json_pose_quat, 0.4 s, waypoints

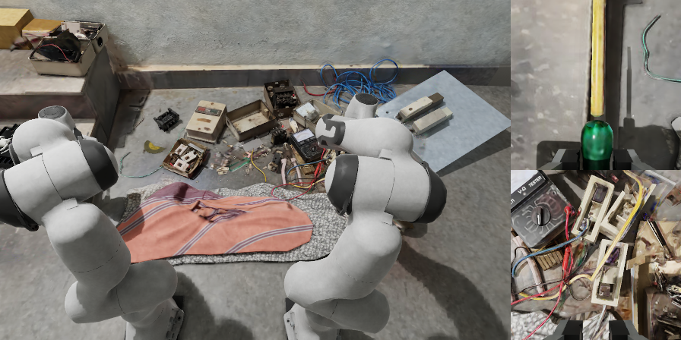R 541 -387 208, 0 0 -100, -18 -98 0, 17. L 460 591 194, 0 18 -98, 11 -98 -17, 23. Camera -179 -43 1141, 56 -1 -83, 2 -100 3
{"right": {"position": [0.541, -0.387, 0.208], "rotation": [0.001, -0.996, 0.090, 0.002], "gripper": 0.017}, "left": {"position": [0.460, 0.591, 0.194], "rotation": [0.088, -0.995, -0.054, -0.006], "gripper": 0.023}}

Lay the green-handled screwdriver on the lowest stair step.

{"right": {"gripper": 0.019}, "left": {"position": [0.459, 0.660, 0.193], "rotation": [0.073, -0.994, -0.076, 0.006], "gripper": 0.016}}
